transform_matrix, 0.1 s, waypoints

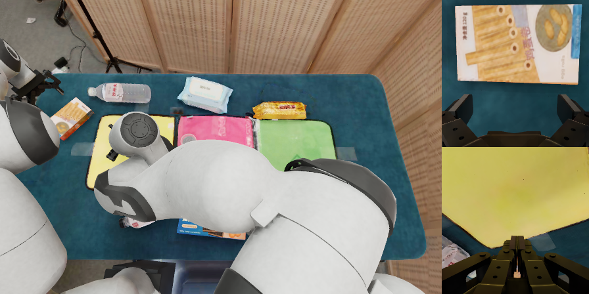R 418 327 138, 22 48 -85, -91 42 0, 1. L 585 652 65, -6 -12 -99, -84 54 -1, 85. Camera 153 -4 850, 37 3 -93, 9 -100 0
right matrix: -0.353 -0.909 0.221 0.418 -0.771 0.417 0.482 0.327 -0.530 0.000 -0.848 0.138; gripper: 0.001
left matrix: -0.542 -0.838 -0.061 0.585 -0.830 0.545 -0.117 0.652 0.131 -0.013 -0.991 0.065; gripper: 0.085

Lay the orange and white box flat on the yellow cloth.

right matrix: -0.355 -0.908 0.223 0.425 -0.768 0.419 0.484 0.334 -0.533 0.000 -0.846 0.132; gripper: 0.000
left matrix: -0.555 -0.829 -0.071 0.589 -0.822 0.560 -0.105 0.661 0.127 0.000 -0.992 0.058
